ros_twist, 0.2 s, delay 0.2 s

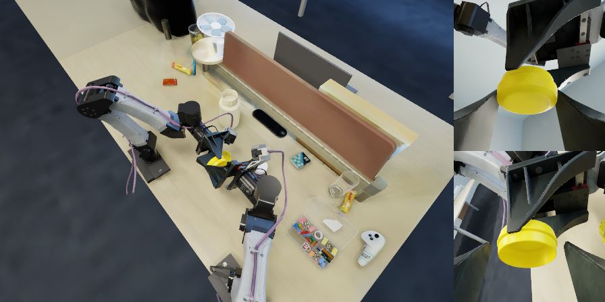R 145 -9 260, 0 100 -1, 76 -1 -65, 86. L 145 7 253, 0 -100 -1, 44 -1 90, 64. Camera -23 -273 877, 30 41 -86, 79 -61 -1

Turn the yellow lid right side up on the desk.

right_twist: {linear: {x: 0.009, y: -0.061, z: 0.003}, angular: {x: 0.05, y: -0.01, z: 0.01}}
right_gripper: {position: 0.087}
left_twist: {linear: {x: 0.046, y: 0.043, z: -0.080}, angular: {x: 0.62, y: 0.19, z: 0.21}}
left_gripper: {position: 0.023}
